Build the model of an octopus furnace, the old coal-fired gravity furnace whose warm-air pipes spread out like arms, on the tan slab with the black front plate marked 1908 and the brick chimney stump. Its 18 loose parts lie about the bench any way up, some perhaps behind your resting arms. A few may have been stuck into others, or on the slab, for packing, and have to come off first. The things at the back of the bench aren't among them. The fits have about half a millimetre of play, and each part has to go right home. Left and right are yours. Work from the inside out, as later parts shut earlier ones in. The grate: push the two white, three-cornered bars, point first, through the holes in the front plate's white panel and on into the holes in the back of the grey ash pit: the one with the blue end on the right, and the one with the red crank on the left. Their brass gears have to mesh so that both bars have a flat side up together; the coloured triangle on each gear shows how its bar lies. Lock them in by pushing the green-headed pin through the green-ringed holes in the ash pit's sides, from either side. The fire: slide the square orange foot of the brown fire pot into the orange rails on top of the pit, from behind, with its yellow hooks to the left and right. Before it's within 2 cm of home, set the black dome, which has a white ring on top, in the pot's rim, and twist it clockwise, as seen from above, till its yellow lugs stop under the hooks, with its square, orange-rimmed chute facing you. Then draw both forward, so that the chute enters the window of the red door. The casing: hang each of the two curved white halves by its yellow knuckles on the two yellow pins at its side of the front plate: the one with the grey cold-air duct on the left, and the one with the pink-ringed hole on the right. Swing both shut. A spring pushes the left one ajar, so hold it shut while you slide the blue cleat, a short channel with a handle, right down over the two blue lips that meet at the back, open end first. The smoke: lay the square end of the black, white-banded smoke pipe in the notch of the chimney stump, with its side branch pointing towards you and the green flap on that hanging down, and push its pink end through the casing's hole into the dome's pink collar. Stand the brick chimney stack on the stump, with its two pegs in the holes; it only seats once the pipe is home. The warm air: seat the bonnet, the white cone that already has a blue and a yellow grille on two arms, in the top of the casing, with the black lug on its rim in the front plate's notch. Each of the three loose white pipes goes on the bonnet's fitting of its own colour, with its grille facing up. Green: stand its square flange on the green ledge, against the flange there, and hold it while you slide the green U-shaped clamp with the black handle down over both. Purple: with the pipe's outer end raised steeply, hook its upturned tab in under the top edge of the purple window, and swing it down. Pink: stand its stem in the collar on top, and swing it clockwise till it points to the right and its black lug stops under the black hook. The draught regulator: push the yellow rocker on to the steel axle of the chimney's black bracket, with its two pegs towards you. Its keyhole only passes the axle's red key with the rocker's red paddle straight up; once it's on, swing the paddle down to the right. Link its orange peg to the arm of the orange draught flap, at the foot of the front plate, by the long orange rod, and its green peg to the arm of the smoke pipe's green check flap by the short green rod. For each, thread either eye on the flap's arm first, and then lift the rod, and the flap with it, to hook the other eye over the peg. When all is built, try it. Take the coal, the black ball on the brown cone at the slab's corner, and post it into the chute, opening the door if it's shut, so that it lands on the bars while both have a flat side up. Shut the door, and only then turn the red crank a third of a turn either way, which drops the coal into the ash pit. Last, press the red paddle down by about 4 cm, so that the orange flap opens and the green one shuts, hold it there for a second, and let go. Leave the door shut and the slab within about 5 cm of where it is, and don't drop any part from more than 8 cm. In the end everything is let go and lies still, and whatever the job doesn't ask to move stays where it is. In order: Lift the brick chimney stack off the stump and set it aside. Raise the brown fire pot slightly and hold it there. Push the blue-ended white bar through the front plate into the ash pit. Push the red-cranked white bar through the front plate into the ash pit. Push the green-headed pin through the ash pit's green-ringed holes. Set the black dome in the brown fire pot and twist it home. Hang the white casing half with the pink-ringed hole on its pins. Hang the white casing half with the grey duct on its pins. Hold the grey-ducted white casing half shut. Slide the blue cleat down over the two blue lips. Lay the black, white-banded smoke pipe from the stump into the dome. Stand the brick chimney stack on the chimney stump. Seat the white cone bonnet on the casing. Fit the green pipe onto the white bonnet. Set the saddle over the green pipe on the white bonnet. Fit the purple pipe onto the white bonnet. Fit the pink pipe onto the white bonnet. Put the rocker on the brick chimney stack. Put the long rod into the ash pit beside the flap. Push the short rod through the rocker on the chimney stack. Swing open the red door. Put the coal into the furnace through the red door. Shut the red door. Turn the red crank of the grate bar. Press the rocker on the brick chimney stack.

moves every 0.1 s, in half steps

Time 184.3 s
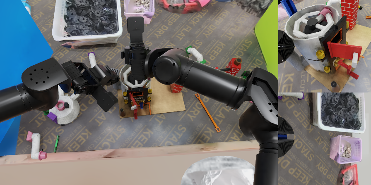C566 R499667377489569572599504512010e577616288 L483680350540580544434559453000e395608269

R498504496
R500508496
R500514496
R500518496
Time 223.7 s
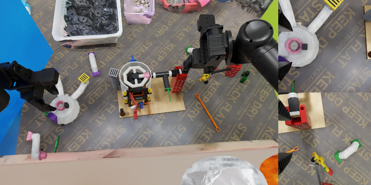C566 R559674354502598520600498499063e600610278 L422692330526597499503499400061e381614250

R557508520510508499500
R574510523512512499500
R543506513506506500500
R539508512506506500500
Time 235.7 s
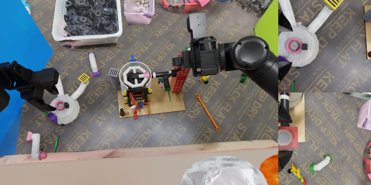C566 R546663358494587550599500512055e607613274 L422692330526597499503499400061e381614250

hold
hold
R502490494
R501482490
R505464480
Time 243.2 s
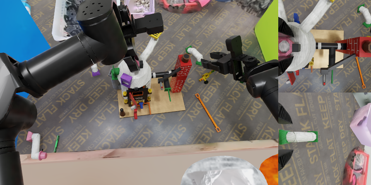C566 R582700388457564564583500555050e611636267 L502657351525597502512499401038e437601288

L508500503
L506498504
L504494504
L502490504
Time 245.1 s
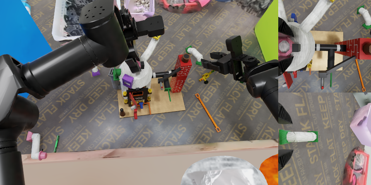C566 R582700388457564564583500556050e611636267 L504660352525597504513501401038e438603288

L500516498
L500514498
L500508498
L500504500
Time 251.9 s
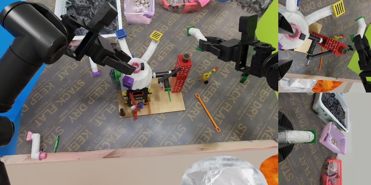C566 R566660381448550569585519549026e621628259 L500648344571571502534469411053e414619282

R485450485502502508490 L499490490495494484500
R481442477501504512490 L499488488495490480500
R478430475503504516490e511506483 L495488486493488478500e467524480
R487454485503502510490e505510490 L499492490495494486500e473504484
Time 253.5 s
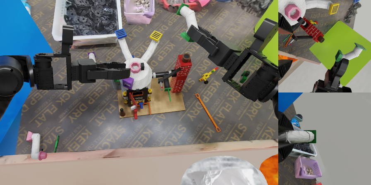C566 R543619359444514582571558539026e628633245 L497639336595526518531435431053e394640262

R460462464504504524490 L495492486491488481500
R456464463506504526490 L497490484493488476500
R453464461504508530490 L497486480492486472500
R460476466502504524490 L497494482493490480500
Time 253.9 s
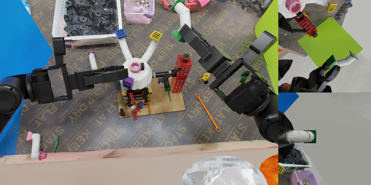C566 R536612354447502585562569538026e627638244 L496637333596512526526427437053e390645254

R458474465504504524490 L497494482491490481500
R458468465506510530490 L495486484490486475500
R458478467504504524490 L497494484493488480500
R458484467502502524490 L497492482493488480500
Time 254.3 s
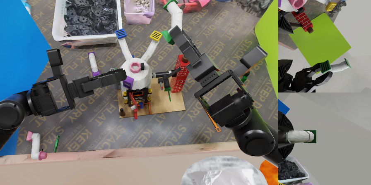C566 R528606347452489587550578538026e620649248 L495635331594498535519419444053e387650245

R458472463504508530490 L495484480490486473500
R458484467501502522490e441564522 L497494482491490481500e500528464
R456508473502504524490e428576509 L499494482491490481500e504532462
R458520473504510534490 L495480482490486471500
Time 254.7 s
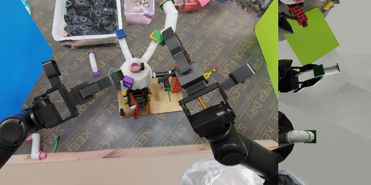C566 R521602341461477589537584539026e607662251 L494632328589485544510414450053e386655237

R442552470500504534490 L499488478490486471500
R453566479500504528490 L499492482490488475500
R463566486499506522490 L499492486493490478500
R476546494497502514490 L501494490495494486500
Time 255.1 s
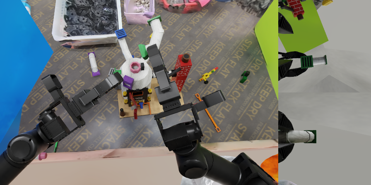C566 R513612336469469590522589539026e591677246 L493631326581474553499410457053e388660230

R482536495499502512490e458534471 L501494492497494490500
R486530493501504512490e456534469 L500492496497494490500
R480538493499504510490 L500494494497496490500
R486530495501502508490 L500494496498496492500
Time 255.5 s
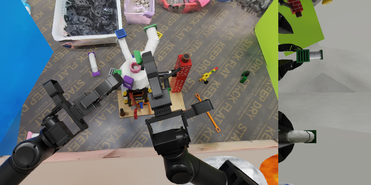C566 R510617335474466590516590539026e583682242 L493630325577470556495409459053e389663227

R488526497501502508490 L500494496498496492500
R492520499498502506490 L502494496500498494500
R490516497498500506490 L502496498500498496500
R494512496 L500496498500498496500
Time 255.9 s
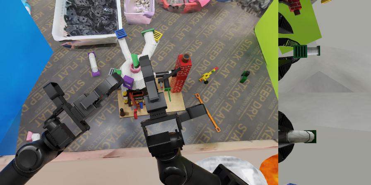C566 R508621334476464590513591539026e580684239 L492629325575468558493409459053e391665226

R494514496500502504490 L502498496498498496500
R494514498 L502496496500498496500
R492514499500502504490e496500504 L502496496500498496500
R498508498e502498506 L502496498
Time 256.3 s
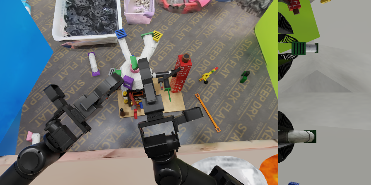C566 R507623334478464591511591539026e578685239 L492629325573467560491409460053e391666225

R496502498 L504498496
L502498498
L502498498
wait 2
L508494505
L515488513500502500500
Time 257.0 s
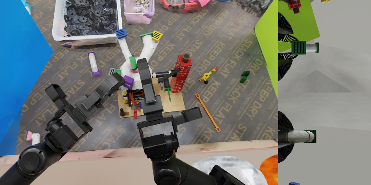C566 R507623334478463590511591540026e578685239 L494628325573466560491409460053e393667226

L521484521
L521486523
L519488519
L511492513
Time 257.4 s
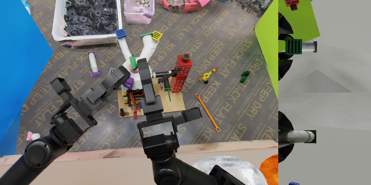C566 R507623334478463590511591540026e578685239 L498626329573466559490409460053e396669231

L509494511
L511496511
L513496509
L511496509
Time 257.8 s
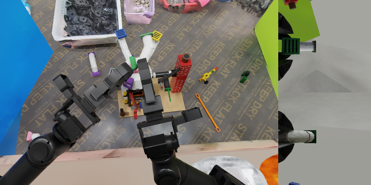C566 R507623334478463590511591540026e578685239 L500625331573466559490409460053e398671234

L511496511
L511496511
L506498508
L502500506500500500460
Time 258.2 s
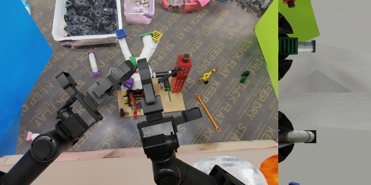C566 R507623334478463590511591540026e578685239 L502624332573466559490409460049e400671236

L498502504500500500460
L500502502500500500460
L498500502500500500465
L498500502500500500465
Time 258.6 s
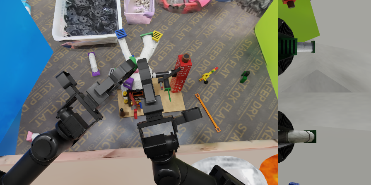C566 R507623334478463590511591540026e578685239 L502624332573466559490409460036e400671236

L498500500500500500465
L500500500
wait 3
R500500500500498500514
R500500500500498500514
R500500500500500500513
R500498500500500500506
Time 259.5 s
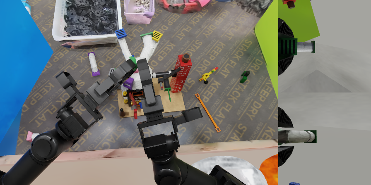C566 R507623334478463590511591540038e578684239 L502624332573466559490409460036e400671236

hold
hold
hold
hold
R505504486
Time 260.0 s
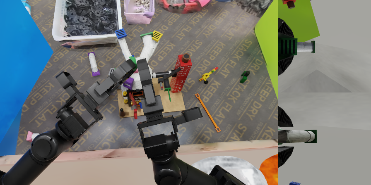C566 R507623333478463590511591540039e579685239 L502624332573466559490409460036e400671236

R508510473
R506516468
R504516470
R504514474
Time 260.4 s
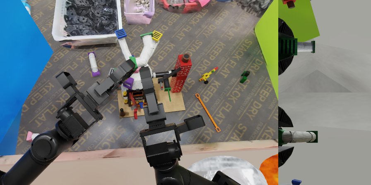C566 R508625328478463590511591540039e581685234 L502624332573466559490409460036e400671236

R503510478
R503508482
R503508486
R501508488
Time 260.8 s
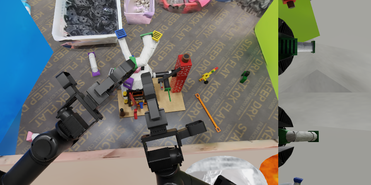C566 R509627325478464590511591539039e582686232 L502624332573466559490409460036e400671236

R501506486
R501506486
R501504488
R500504494
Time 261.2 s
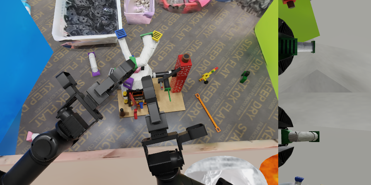C566 R510627323477463590511591540039e584686230 L502624332573466559490409460036e400671236

hold
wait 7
R520506507496502492500 L496502502502504506490
R541512513489502487500 L492504502507508514490
R559512520487504481500 L484506507509510521490
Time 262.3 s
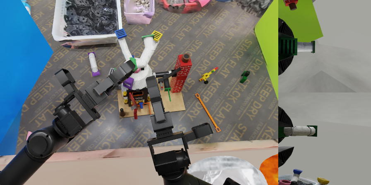C566 R514631325476471593517593534039e590683230 L501625332578469554494410458036e397668238

R566510522487504479500 L483508509511510523490
R563506520487504481500 L483506511511510521490
R561508520487504481500e564464492 L479508511509510521490
R564510522487504481500e563458488 L475510512511510523490
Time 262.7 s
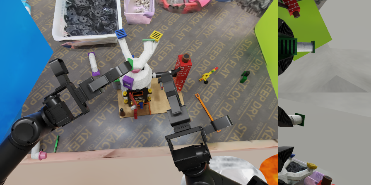C566 R527635329475485596531592523039e605675230 L498627332586478545504413451036e392660241

R563514520487504481500 L475510512511508521490
R561516520489504481500 L475510514509508521490
R561522520487504479500 L475514512509510521490
R561524520487504479500 L471510514511510521490
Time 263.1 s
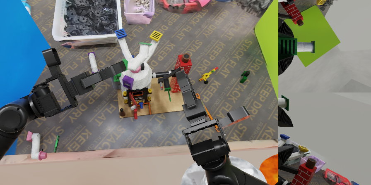C566 R539640334476499597545589512039e617664228 L494629334592488537512418444036e389652245

R561524520487502481500 L473512514509510521490
R561526520487502479500 L473512514509510523490
R561524520487504479500e539442486 L473512512509510521490
R561526520487504479500e533446486 L473508512511510521490
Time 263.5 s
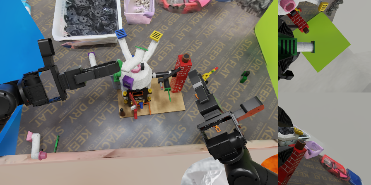C566 R551647338478513597557582502039e627651226 L489632335596501529520425436036e388646250

R566530522485504479500 L473510514511510521490
R564528522487504479500 L473508514509508521490
R562526522487504479500 L475508512509508521490
R562532522485504479500 L475508510511510521490
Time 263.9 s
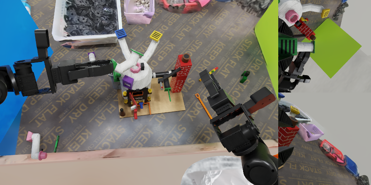C566 R563655342484527595568573491039e633639224 L484635337596514522526434429036e388641254

R564528524487504479500 L475508512511510519490
R564526524487502481500 L477508511509510519490
R564526524487502479500 L477510509509510521490
R564526526489504479500e504484500 L477508509509510521490
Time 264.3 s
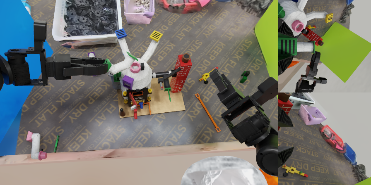C566 R576662346490539591578560483039e635630224 L480637338595527516529444423036e389636259

R539514516493504488500e500498500 L486502507505506512490
R539518516491504489500 L486504507505506512490
R549530517487502483500 L480512507507510518490
R566530524487504481500 L477510509511510521490
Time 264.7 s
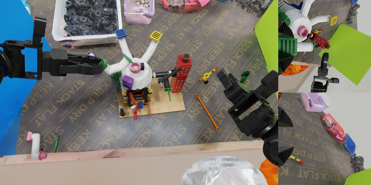C566 R585667349496547588584550477039e635630225 L476639340592537512530452418036e390632261

R541516515491504489500 L486504507507506512490
R539518516491504489500 L486504505505506512490
R547528517487502483500 L478512507507508518490
R564534522487504481500 L476510507509510521490
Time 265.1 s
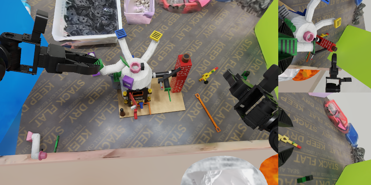C566 R595673352503554584588538472039e634631226 L472641341588547509530460414036e391628263

R539516518493502488500 L486506507507506514490
R537522516491502489500 L486504507507506512490
R547530519489502485500 L480510507507508518490
R560538522487504483500 L477510509509510521490
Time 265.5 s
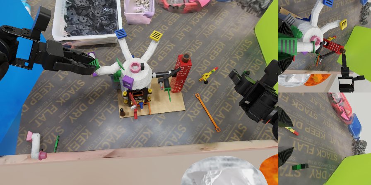C566 R604680355510560579591526468039e633634230 L469643342582556506529468410036e391624265

R537522514491504489500 L486504507507506512490
R535524514491504489500 L484506507507506512490
R545534517489502485500 L478512507507508518490
R555544521487504483500 L477510509509510521490
